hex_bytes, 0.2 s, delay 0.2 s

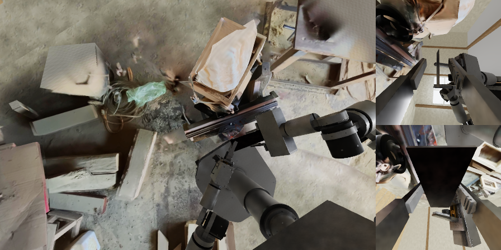R 236 756 -25, -42 88 -21, 35 -5 -94, 45. L 171 759 -47, 42 4 90, -2 -100 6, 33. Camera 2029, 0 100 4, 100 0 0

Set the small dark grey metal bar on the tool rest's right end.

800800800800800800FFF8988B4709803801817004
